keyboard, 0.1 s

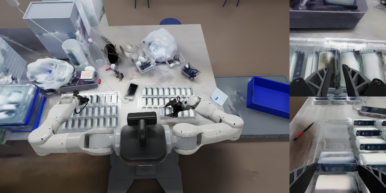R 154 1186 478, -76 65 1, 1 0 100, 72. L -503 1144 563, 5 84 53, 99 -9 5, 18. Camera 1232, -1 89 46, 100 2 0

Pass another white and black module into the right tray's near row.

R> a1 f4 x40 L> f2
